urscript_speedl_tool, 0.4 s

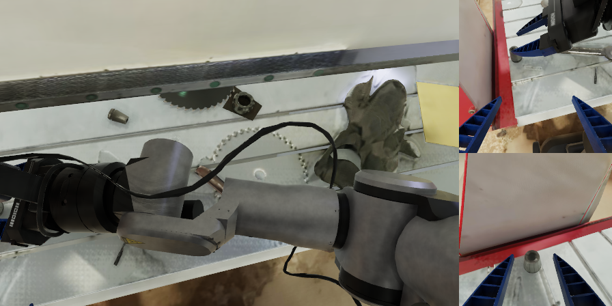R -265 543 125, -88 47 7, 7 0 100, 56. L -225 516 -29, -1 60 80, 100 0 1, 102. Camera 603, 16 91 38, 99 -17 0

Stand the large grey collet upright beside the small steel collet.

speedl(in_tool([0.002, -0.002, 0.004, 0.02, 0.02, 0.00]), a=5) # right
rq_move(116) # right
speedl(in_tool([0.000, 0.000, 0.001, -0.01, 0.00, 0.00]), a=5) # left
rq_move(0) # left
